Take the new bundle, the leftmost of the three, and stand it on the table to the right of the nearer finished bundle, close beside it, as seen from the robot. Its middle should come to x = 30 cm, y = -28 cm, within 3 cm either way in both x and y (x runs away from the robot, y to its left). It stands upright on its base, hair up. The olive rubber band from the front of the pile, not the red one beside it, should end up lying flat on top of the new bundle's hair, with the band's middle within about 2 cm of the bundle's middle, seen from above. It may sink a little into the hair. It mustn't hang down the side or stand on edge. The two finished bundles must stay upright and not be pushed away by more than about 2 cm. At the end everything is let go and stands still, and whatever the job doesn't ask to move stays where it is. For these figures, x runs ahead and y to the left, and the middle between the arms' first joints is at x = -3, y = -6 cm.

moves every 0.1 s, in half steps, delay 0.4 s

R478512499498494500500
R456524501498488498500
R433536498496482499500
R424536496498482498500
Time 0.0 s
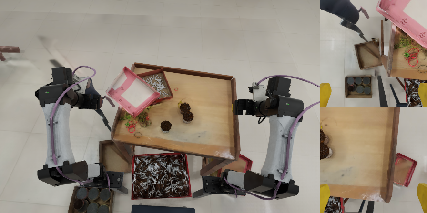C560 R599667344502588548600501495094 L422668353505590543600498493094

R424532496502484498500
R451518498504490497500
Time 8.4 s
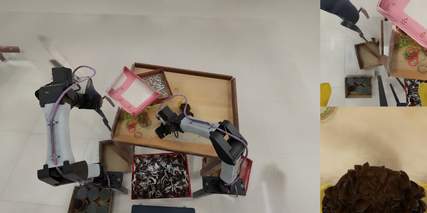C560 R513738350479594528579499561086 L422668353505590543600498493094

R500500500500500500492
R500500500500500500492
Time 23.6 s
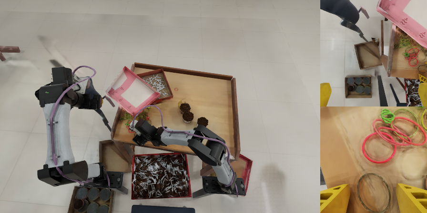C560 R472739342447578534554499584050 L422668353505590543600498493094

R508510501
R508510501
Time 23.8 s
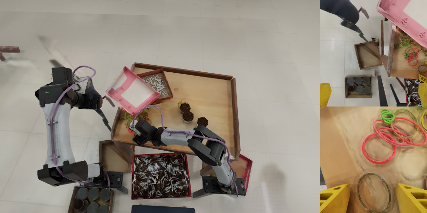C560 R472739342447577535554499584050 L422668353505590543600498493094

R508510501
R508510501
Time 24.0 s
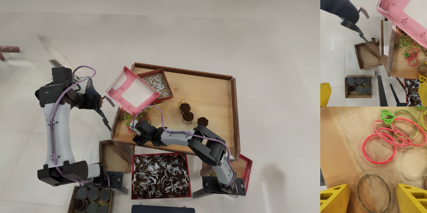C560 R472739342447577535554499584050 L422668353505590543600498493094

R508510499
R506508499
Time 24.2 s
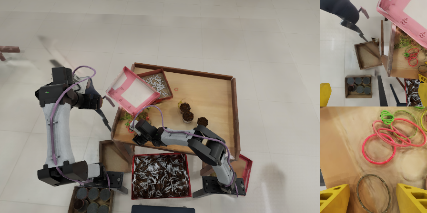C560 R472739342446577535554500584050 L422668353505590543600498493094

R506508497
R506508497
R506508497497500496495
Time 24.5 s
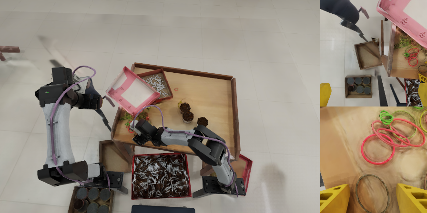C560 R472739342446577535554500584050 L422668353505590543600498493094

R506508497497500496495
R506508497497500496494
R503508493497500496494
R503508495497500496494
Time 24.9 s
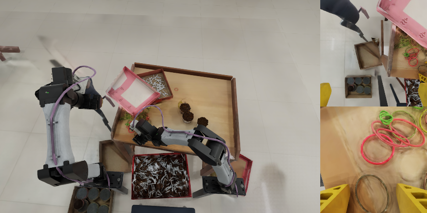C560 R472739342446577535554500584049 L422668353505590543600498493094

R503508495497500496494
R503506495497500496494
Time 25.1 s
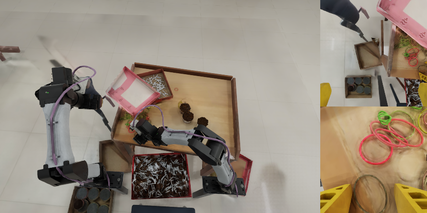C560 R472739343446577535554500584045 L422668353505590543600498493094

R501506496497500496494
R501506496497500496494
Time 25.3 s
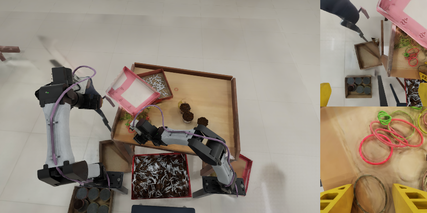C560 R472739343446577535554500584040 L422668353505590543600498493094

R501506496498500498494
R501506496498500498494
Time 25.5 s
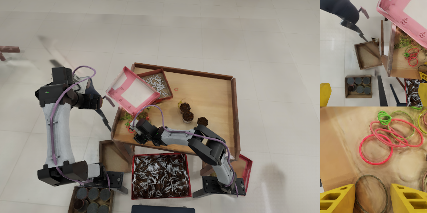C560 R472739343446577535554500584036 L422668353505590543600498493094

R501506496498500498494
R501506496500500498495
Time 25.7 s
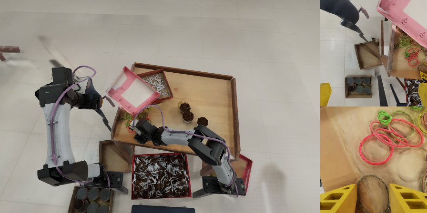C560 R472739343447577535554500584032 L422668353505590543600498493094

R502506498500500498507
R502506498
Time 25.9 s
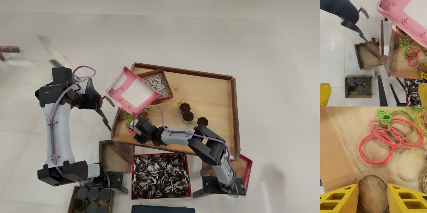C560 R473739343447577535554500584030 L422668353505590543600498493094

R502506500
R502504498
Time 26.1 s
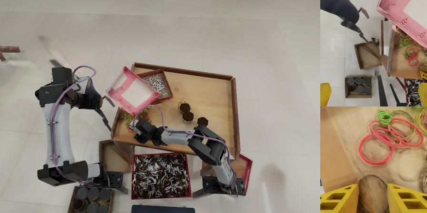C560 R473739343447577535554500584030 L422668353505590543600498493094

R502504500
R502504500
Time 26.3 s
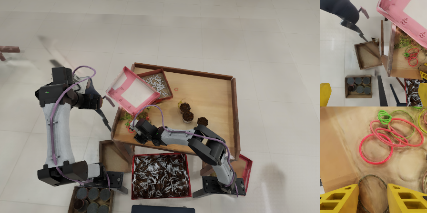C560 R473739343447577535554500584030 L422668353505590543600498493094

R502504500
R502504500
R502504500
R502504500
R502504498
R502504500
R502504500
R502504500
R502482500
R502460500
R502442500
R500426500
R498428502503500506500
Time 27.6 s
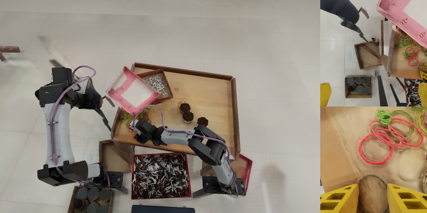C560 R473739343447577535554499584030 L422668353505590543600498493094

R495428505505500509500
R489428508508500513500
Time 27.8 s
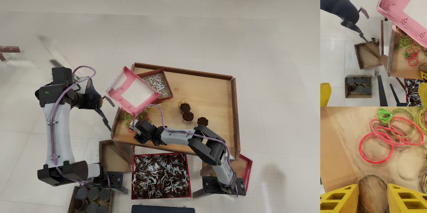C560 R473739342449579534554499584030 L422668353505590543600498493094

R483428509508500515500
R481428511509500517500
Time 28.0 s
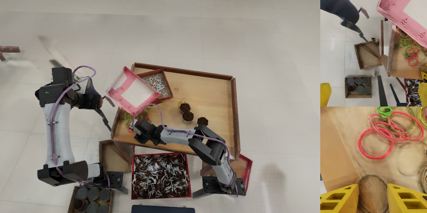C560 R474739342451581532554499584030 L422668353505590543600498493094

R481428511509500517500
R479430511511500517500
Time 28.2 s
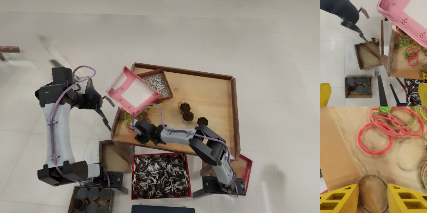C560 R475739341453583531554499584030 L422668353505590543600498493094

R474434514511500519500
R472442515511500519500
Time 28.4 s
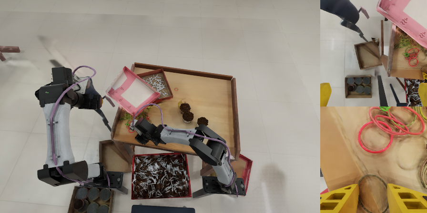C560 R476739341454583531554499584030 L422668353505590543600498493094

R476460514508500515500
R479478511506500511500
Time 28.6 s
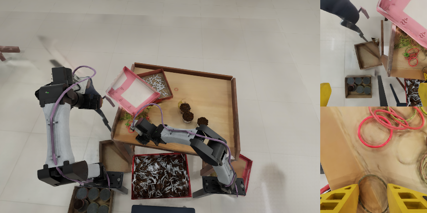C560 R477739340455584530554499584030 L422668353505590543600498493094

R487488508503500508500
R493494505
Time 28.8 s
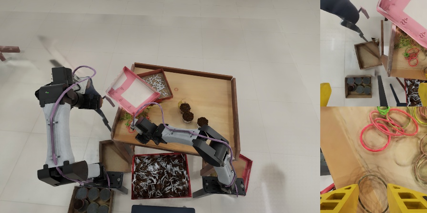C560 R476735341453582531554499584030 L422668353505590543600498493094

R496498503
hold
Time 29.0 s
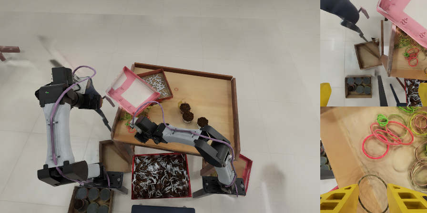C560 R475732342450580533554499584030 L422668353505590543600498493094

hold
hold
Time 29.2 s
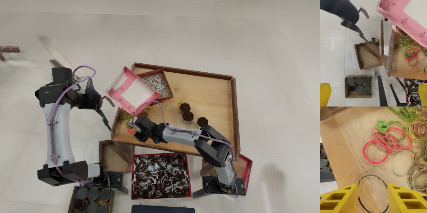C560 R474731342449579534554499584030 L422668353505590543600498493094

hold
R525492502500502498500
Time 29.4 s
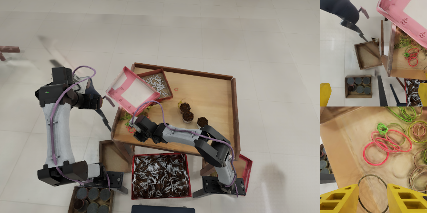C560 R473731342448578534554499584030 L422668353505590543600498493094

R550482506500506498500
R575472511500508498500
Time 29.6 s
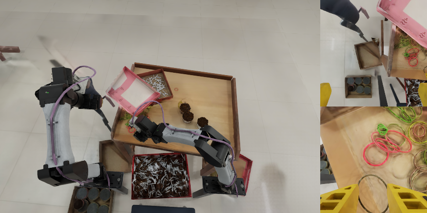C560 R473731342448578534554499584030 L422668353505590543600498493094

R593474512497510496500
R599480509497510494500
R573500499495504493500
R574510495495502491500
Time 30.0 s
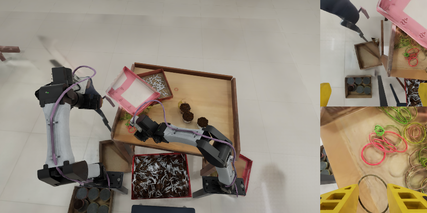C560 R476728343448577536556500583030 L422668353505590543600498493094

R580512496495502491500
R599510497494504489500
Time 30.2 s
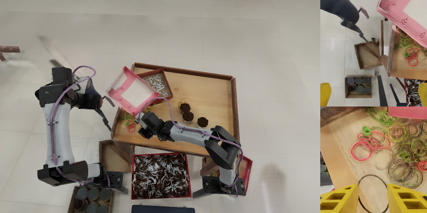C560 R482723346447576539559500581030 L422668353505590543600498493094

R579506498495504491500
R574506497495502493500
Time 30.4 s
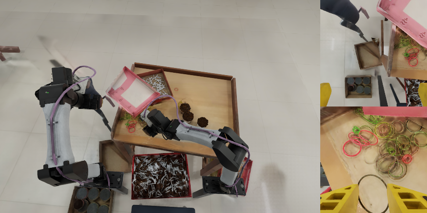C560 R487720347448575540561500579030 L422668353505590543600498493094

R580514496495502491500
R596520493492502489500
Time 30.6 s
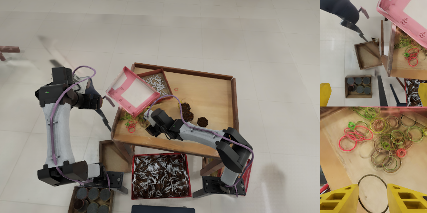C560 R493720347449576541563500578030 L422668353505590543600498493094

R578520494495502491500
R576520492495502491500
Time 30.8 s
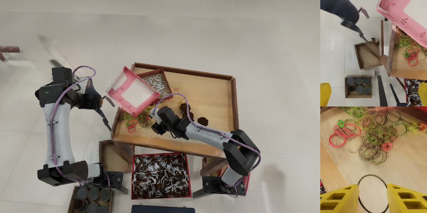C560 R499717349450575543565500576030 L422668353505590543600498493094

R580524492493500491500
R592526492493502491500
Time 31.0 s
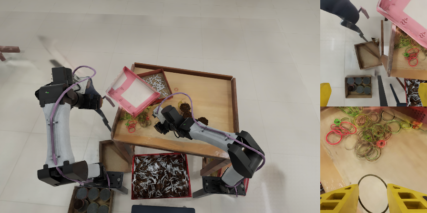C560 R504716350451575543566500575030 L422668353505590543600498493094

R576526494493502491500
R573526489493500491500
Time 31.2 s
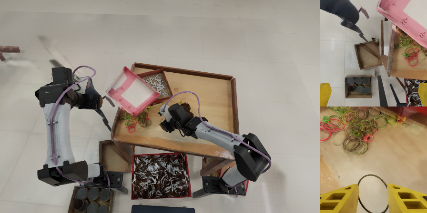C560 R510715352452575545569500573030 L422668353505590543600498493094

R575528488491498493500
R592530490491500493500
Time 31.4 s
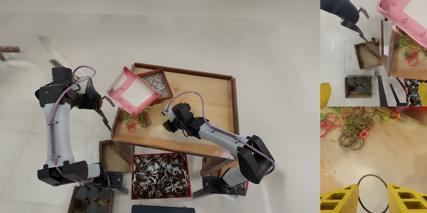C560 R516715352453575546570500572030 L422668353505590543600498493094

R573528489491500493500
R567528486491498493500
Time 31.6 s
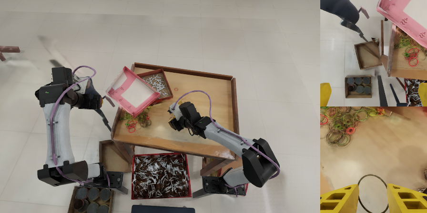C560 R522714354455575548572499569030 L422668353505590543600498493094

R569530485491496493500
R585532487489498494500
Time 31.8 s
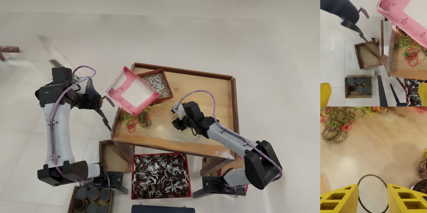C560 R528714355455575549573500568030 L422668353505590543600498493094

R569530485489498494500
R562528482489496496500
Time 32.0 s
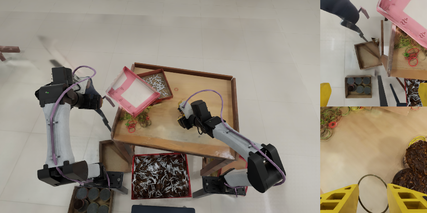C560 R534713356457575551575499566030 L422668353505590543600498493094

R566530482489496496500
R578530482487498496500
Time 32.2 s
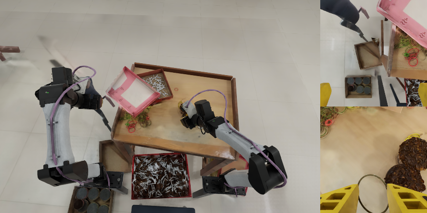C560 R540714357458575551576499565030 L422668353505590543600498493094

R580532483489500496500
R566534480488496498500
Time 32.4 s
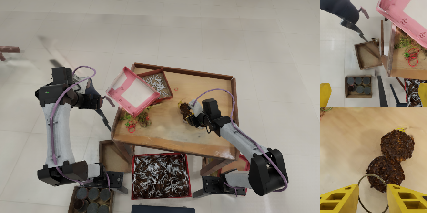C560 R546713359459575552578499562030 L422668353505590543600498493094

R549536478488494498500
R531546477488492500500
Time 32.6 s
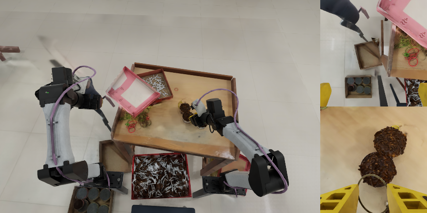C560 R552713359460575553579499561030 L422668353505590543600498493094

R516554475488492500500
R510560476488492500500
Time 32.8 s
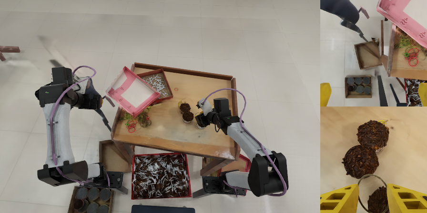C560 R559713361463575554581498559030 L422668353505590543600498493094

R505554479488494500500
R501550484490494500500
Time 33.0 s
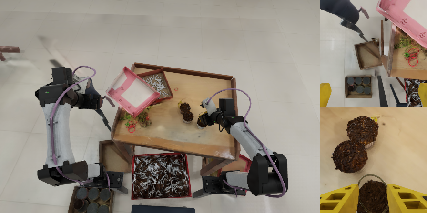C560 R564713361463575555582498558030 L422668353505590543600498493094

R498548484490494502500
R498552484490494502500
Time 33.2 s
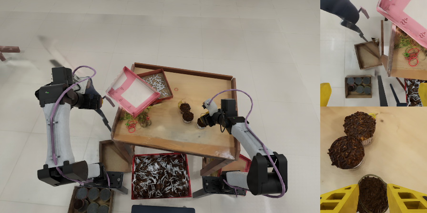C560 R566715360463576554581498558030 L422668353505590543600498493094

R498554484490494502500
R498554484490496502500
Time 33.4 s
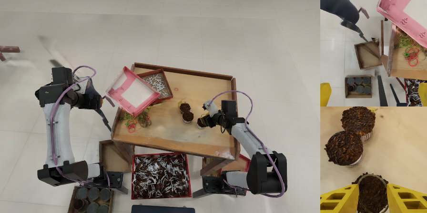C560 R566717360463576554581498558030 L422668353505590543600498493094

R497548482490496502500
R497540482490496502500
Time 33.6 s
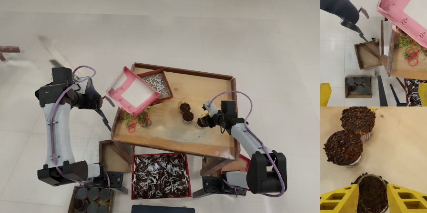C560 R566718360463576554581498559030 L422668353505590543600498493094

R498536484490496502500
R497534482490496500500
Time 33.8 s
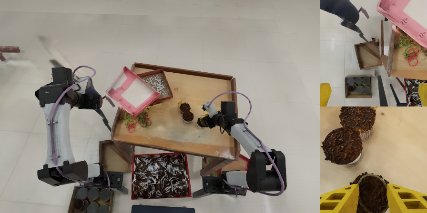C560 R566720360463576554581498559030 L422668353505590543600498493094

R497536482490496500500
R499536480488496500500
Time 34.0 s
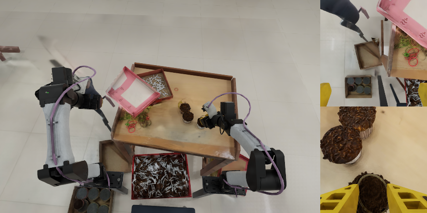C560 R566721360463576554581498559030 L422668353505590543600498493094

R497532482490496500500
R498518488494496501500
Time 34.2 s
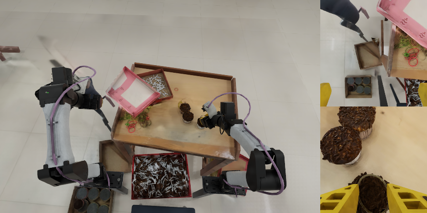C560 R566721360463575554581498559030 L422668353505590543600498493094

R499508492
R499502496
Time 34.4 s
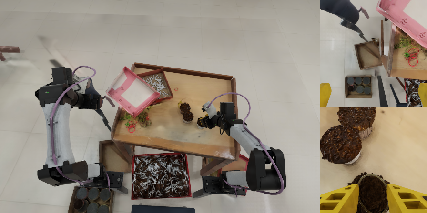C560 R566722360463576553581498559030 L422668353505590543600498493094

hold
hold
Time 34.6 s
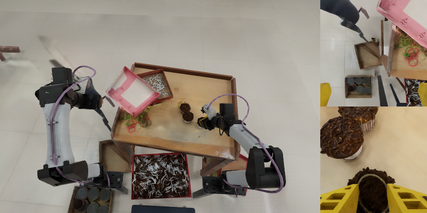C560 R566724359462577551580500560030 L422668353505590543600498493094

hold
R502502498498502500522
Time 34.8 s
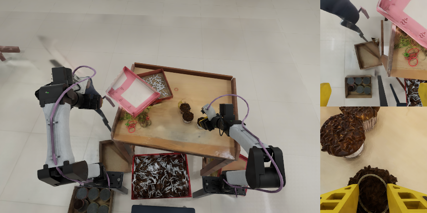C560 R566725358462577550580500560030 L422668353505590543600498493094

R502502498498502500522
R502502498498502500513
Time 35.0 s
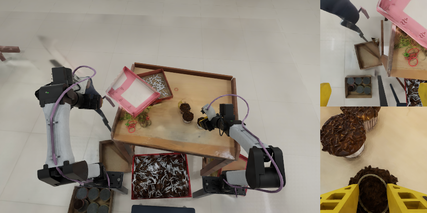C560 R566725358461577550579500561030 L422668353505590543600498493094

hold
hold
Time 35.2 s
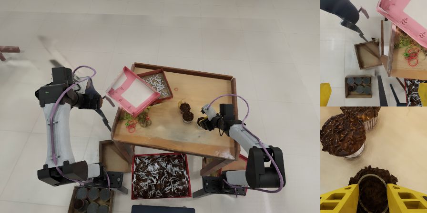C560 R566725358461577550579500561034 L422668353505590543600498493094

hold
hold
